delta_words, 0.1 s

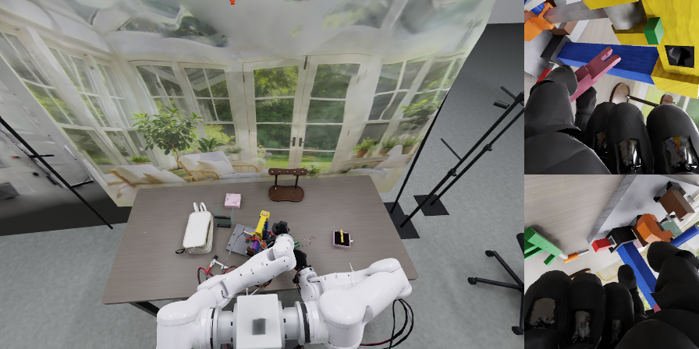R 86 1156 454, -84 47 27, -30 1 -96, 28, tips -19 -132 206, -7 -162 199, -10 -118 108, 4 -116 106, 15 -113 97. L 47 1088 527, -48 86 14, 31 2 95, 10, tips -7 147 194, 0 152 179, -8 128 111, 4 125 96, 20 119 86. Camera 1268, -1 76 65, 100 1 0

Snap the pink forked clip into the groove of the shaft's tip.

R right 0 tipaway 0 open 2t501500500i500501500m500500500r500500500l500500500 L left 5 up 4 away 3 tipaway 0 close 10t500500500i500500500m500500500
